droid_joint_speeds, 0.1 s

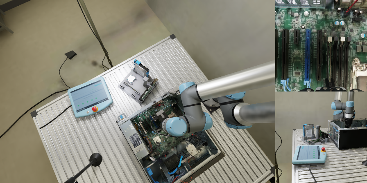R joints 67 -88 132 -134 -90 -113, 413 -32 52, 0 0 -100, -100 1 0, 3. Camera 539 -130 896, -12 -20 -97, -84 54 0

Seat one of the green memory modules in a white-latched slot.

[0.00, 0.01, 0.01, -0.02, 0.00, 0.00, 1.00]
